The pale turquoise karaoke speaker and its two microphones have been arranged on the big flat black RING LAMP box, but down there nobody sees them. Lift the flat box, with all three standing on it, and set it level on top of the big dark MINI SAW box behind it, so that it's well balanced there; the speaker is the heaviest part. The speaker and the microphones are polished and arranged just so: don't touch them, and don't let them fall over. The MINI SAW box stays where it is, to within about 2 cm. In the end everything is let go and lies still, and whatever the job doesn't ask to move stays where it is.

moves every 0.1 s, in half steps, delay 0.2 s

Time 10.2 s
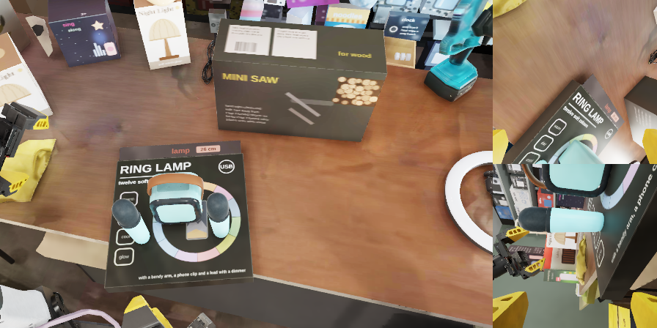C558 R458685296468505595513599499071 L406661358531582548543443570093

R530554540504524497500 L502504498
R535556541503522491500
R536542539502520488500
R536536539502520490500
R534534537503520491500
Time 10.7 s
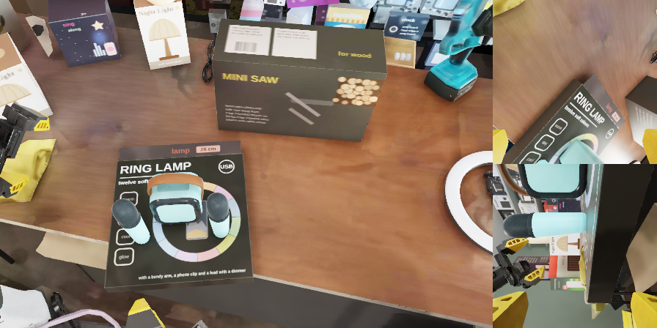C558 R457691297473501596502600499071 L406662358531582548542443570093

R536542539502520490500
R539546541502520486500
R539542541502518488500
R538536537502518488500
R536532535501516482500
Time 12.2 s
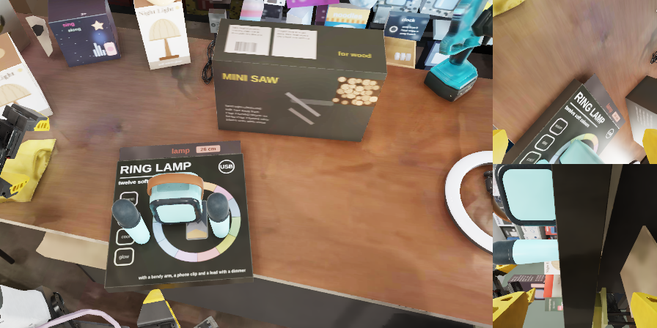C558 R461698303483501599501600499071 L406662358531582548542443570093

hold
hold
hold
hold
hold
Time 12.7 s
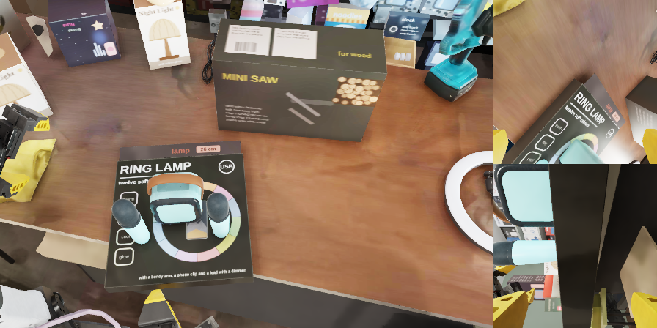C558 R462698303483501599502600499071 L406662358531582548542443570093

R507500517500504500500
R513500534500508500500
R523502557500514500494
R527502567500516500494
R517500546500512500500
R516500538500510500493
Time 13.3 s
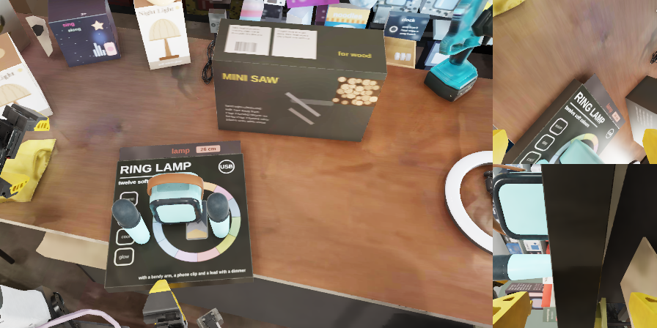C558 R464698309489501599502600499067 L406662358531582548542443570093

R515500532500508500493
R515500530500508502500
R513500528500506502500
R509502521500506500500
R504500514500502500460
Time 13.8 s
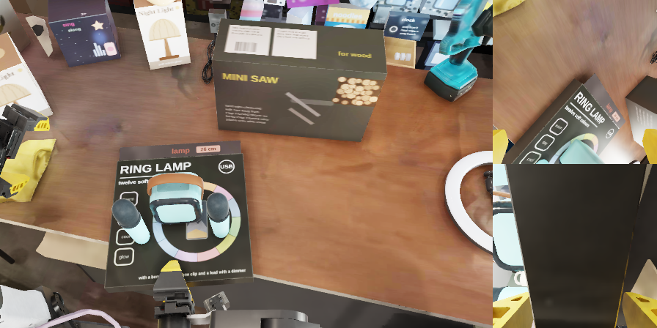C558 R468698317496501600501600499059 L406662358531582548542443570093

R501500506500502500460
R498500502500500500463
R500500502500500498475
R500500502500500498475
R500500502499500496475
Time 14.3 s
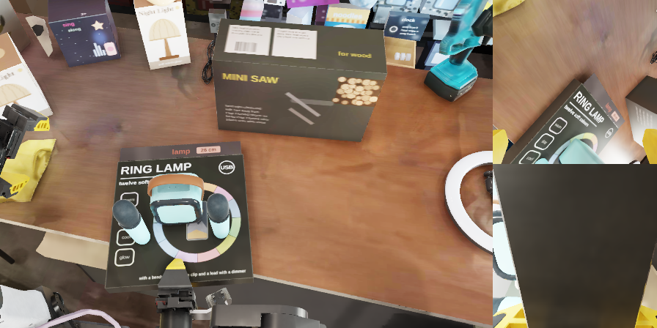C558 R469699319498501600500600499026 L406662358531582548542443570093

hold
R496490499500500500490
R491482495500498502490
R489476496
R487468496501498504490
R487468496
R489468496
R489468496
R489468496
R489468496
R489468496
R489470496
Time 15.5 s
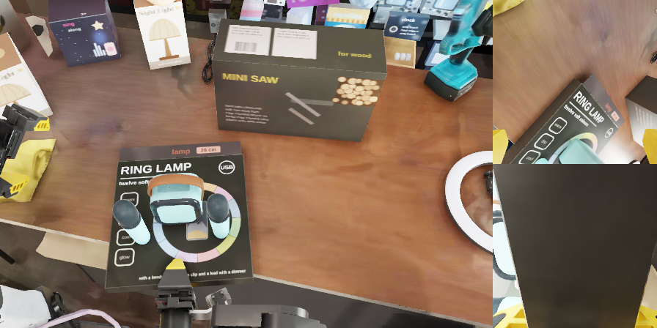C558 R469699319498501600500600499026 L406662358531582548542443570093

R489472496
R489476496
R491478497501500506490
R494480499501500508490
R494482499502500510490
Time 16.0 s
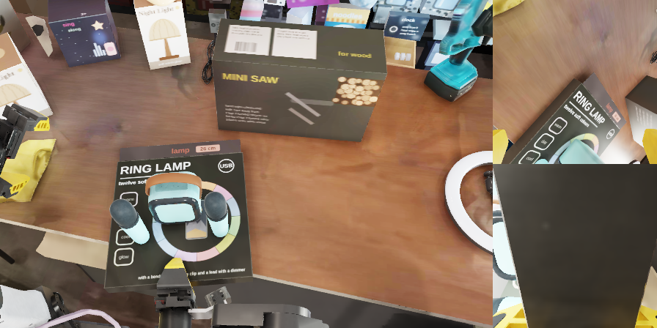C558 R469697319498501600503600499026 L406662358531582548542443570093

R494484499500500510490
R494488501500500510490
R496488501500500512490
R498494500500500510490
R498498500501500508490
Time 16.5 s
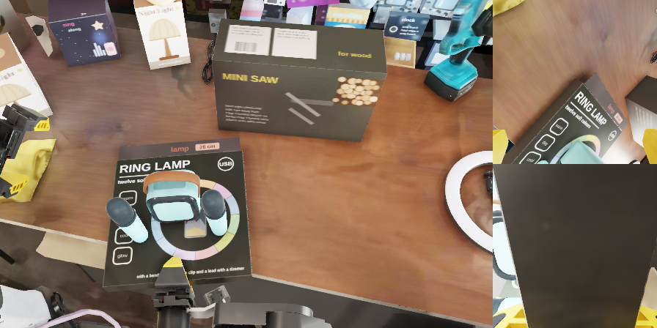C558 R469696319499501600504600499026 L406662358531582548542443570093

R496494501
R496492501
R492494501499500494490
R490490502499498494490
R492488501
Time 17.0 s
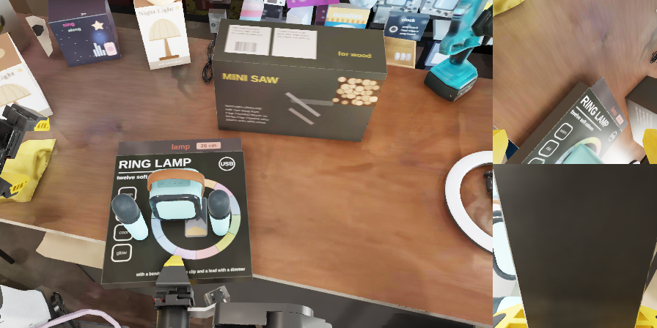C558 R469694319499500600498600500026 L406662358531582548542443570093

R492488499
R494494499
R496500501
R496500501
R496500501
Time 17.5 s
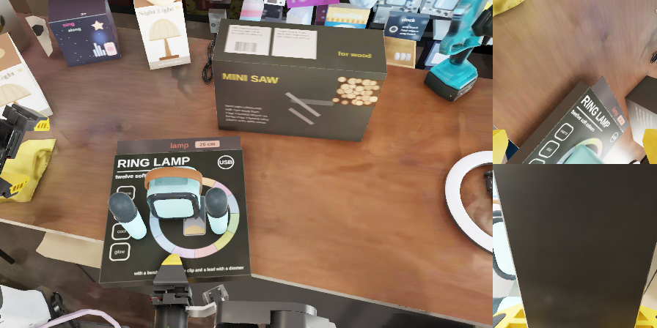C558 R468693319499501600499600499026 L406662358531582548542443570093

R496500499
R496500499
hold
hold
hold
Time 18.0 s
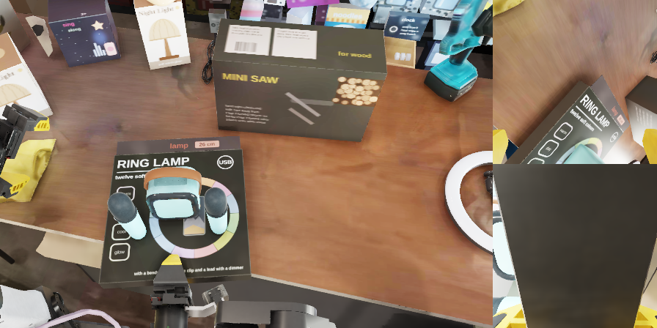C558 R468693319499501600500600499026 L406662358531582548542443570093

hold
hold
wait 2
R500494500
R498490500
R496478503
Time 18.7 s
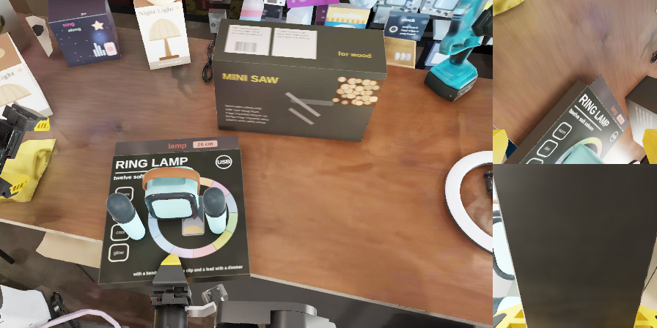C558 R468693319498501600500600499026 L406662358531582548542443570093

R494470503
R492456501
R490448502
R490438502
R492432503
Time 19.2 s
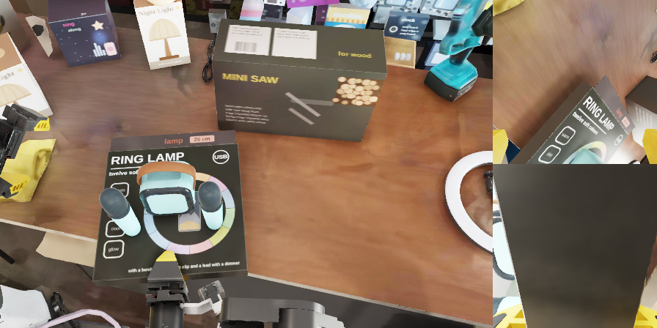C558 R466688320498501600501600499026 L406662358531582548542443570093

R494426503500498502490
R494420503
R498418502
R502418502
R506418501
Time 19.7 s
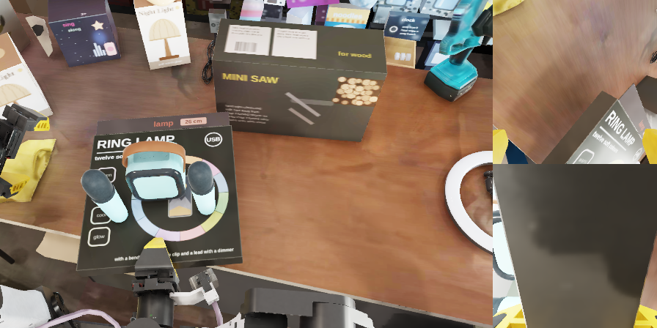C558 R464672320497501600501600499026 L406662358531582548542443570093

R510418502
R515420506
R518422511
R524428523
R530434534
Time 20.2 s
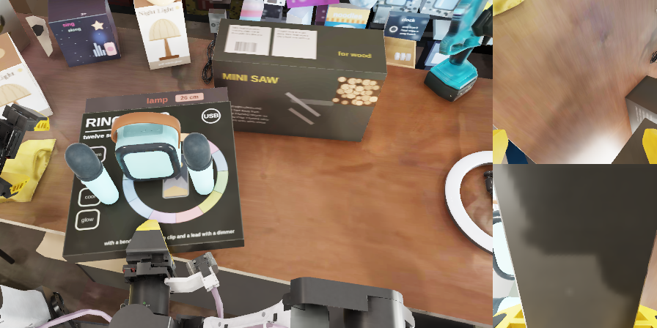C558 R465654320496501600502600499026 L406662358531582548542443570093

R536442549501506504490
R539448557501508506490
R542462564501508504490
R541470569500508502490
R540482575500508502490
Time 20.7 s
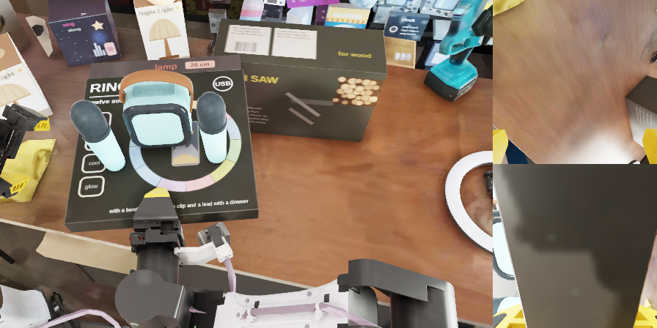C558 R471639326498501600500600499026 L406662358531582548542443570093

R538492577500508502490
R539500583500508502490
R540504585502506500490
R544504586502506502490
R548504588502508502490
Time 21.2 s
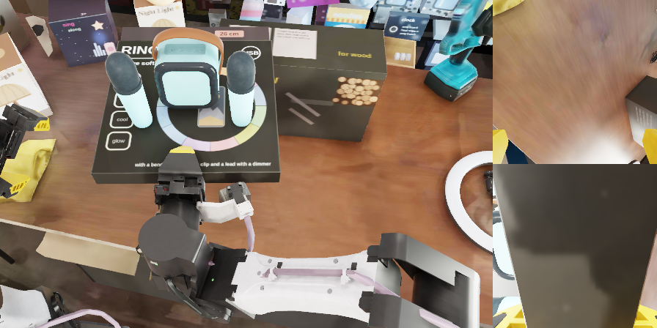C558 R480635342504500600499600500026 L406662358531582548542443570093

R554502587502508502490
R556500586502508502490
R560500584503508504490
R561498582503508504490
R563498577503506504490
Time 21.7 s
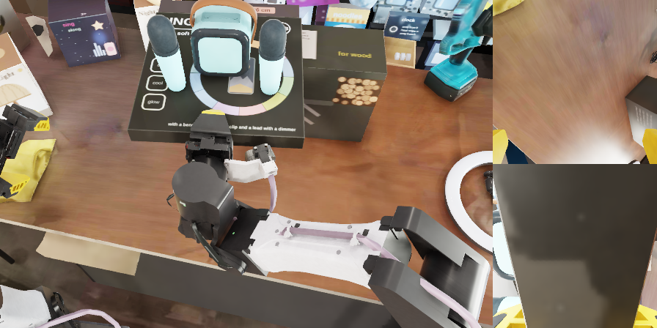C558 R491635359511500599499600500026 L406662358531582548542443570093

R564498575503506504490
R565496569503506504490
R565496565505506503490
R562494557505506505490
R561494553505506505490
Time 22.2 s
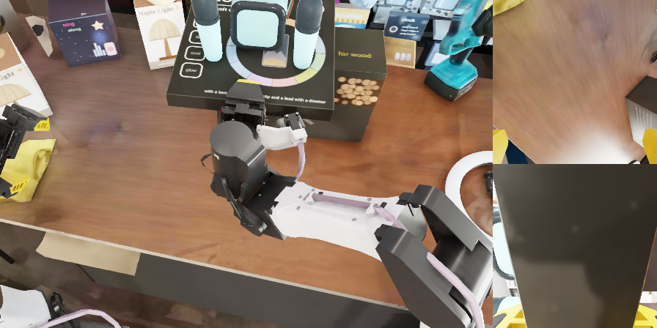C558 R505635375517500598499600500026 L406662358531582548542443570093

R554500548505506503490
R549506545503504504490
R541514540502504502490
R532520536
R521528529500502500490
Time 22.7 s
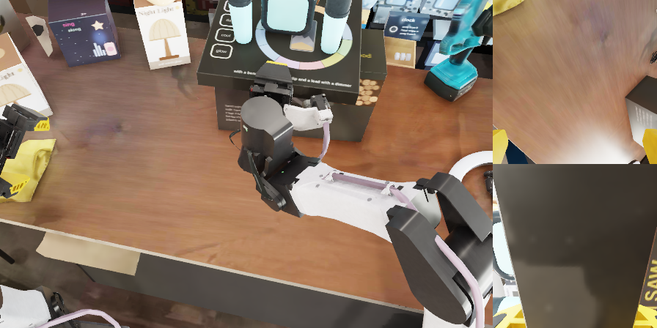C558 R517635384522500598499600500026 L406662358531582548542443570093

R512536526
R505538521
R501540520
R501544520
R499550520
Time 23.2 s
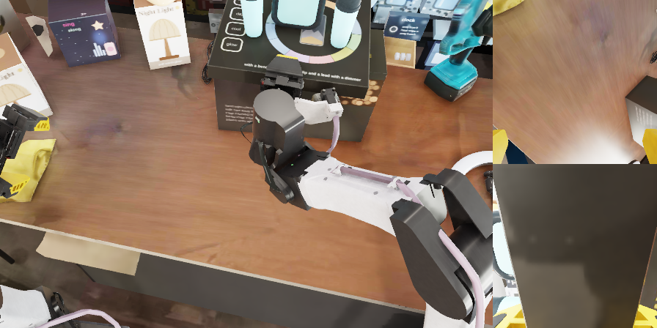C558 R520635387522499598498600501026 L406662358531582548542443570093

R499552520
R501552520495504497490
R501552520496504499490
R501550520
R501550520
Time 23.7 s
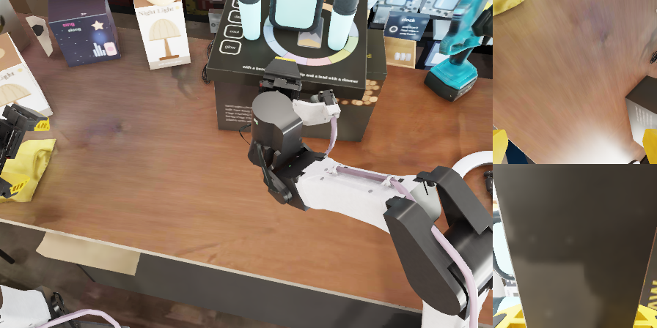C558 R519637388522500598499600501026 L406662358531582548542443570093

R501550520
R501548520
R501546518
R503546518
R503546518
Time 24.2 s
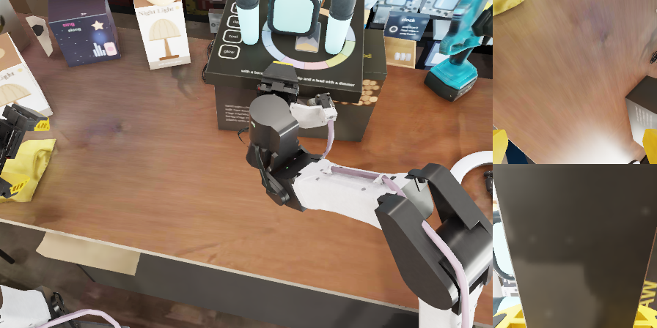C558 R519641389522500598499600500026 L406662358531582548542443570093

R503546518
R503546518
R502554516495504497490
R502558516495506495490
R502564516493506493490
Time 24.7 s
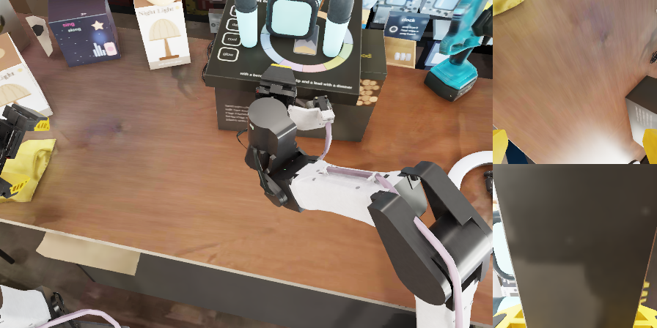C558 R518643389522500598499600500026 L406662358531582548542443570093

R502572514489508492490
R504556510491508493490
R507542507493508497490
R509522505496508499490
R512500500500508502490
R510502500500508502490
R510504500500508502490
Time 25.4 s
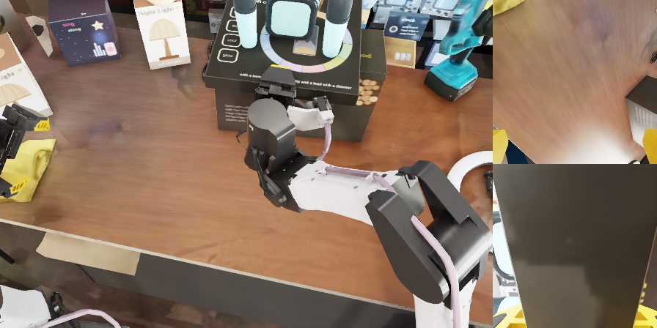C558 R518643389522500598500600500026 L406662358531582548542443570093

R510504500500508502490
R510504500500508502490
R510504500500508502490
R510504502500508502490
R510504500500508502490
R510504500500508500490
R510504500500508500490
R508504501500508500490
R505504503
R499502504
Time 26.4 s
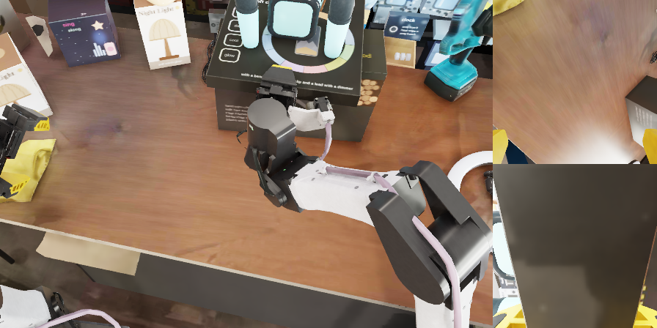C558 R519643389524501597500600499025 L406662358531582548542443570093

R493502505
R489502506500494500490
R489502506500494500490
R489502506500494500490
R491502505500494500540
R491502505500494500540
R492508503498496498540
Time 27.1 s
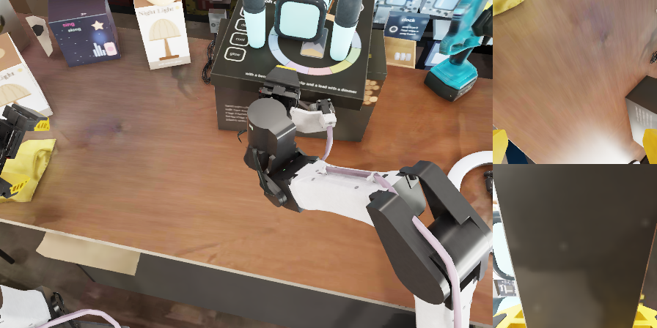C558 R521643389528500596499600500030 L406662358531582548542443570093

R500536498491498491518
R502536498491498491511
R502536498491500491500
R504536497491500491500
R504528497493500495500
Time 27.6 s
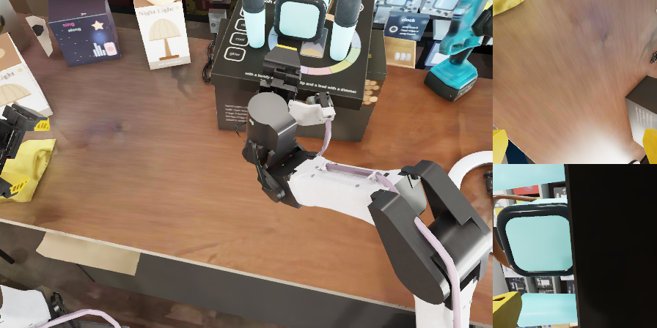C558 R519639390526498597496600504080 L406662358531582548542443570093

R504520499495502497500
R502512500
R502508500
R502508500
R502508500
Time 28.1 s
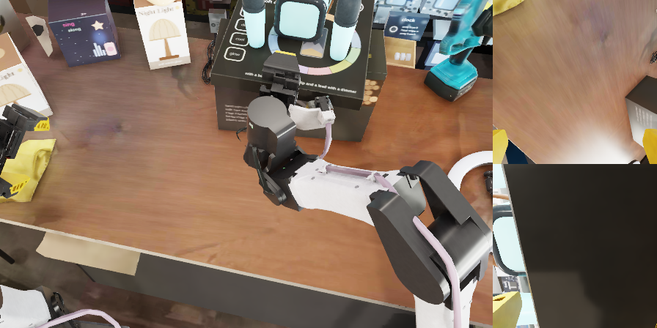C558 R519642389525500597498600501080 L406662358531582548542443570093

R502508500
R500508502
R500506502
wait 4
R498498484
R493498469
R484496438
